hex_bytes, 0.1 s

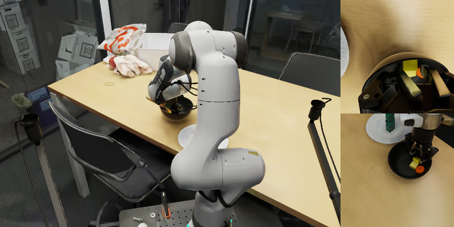R -7 810 1158, 1 97 24, -80 -13 58, 47. Camera 842, 0 57 82, 100 1 0

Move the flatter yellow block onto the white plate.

7FE8027FB800800800767
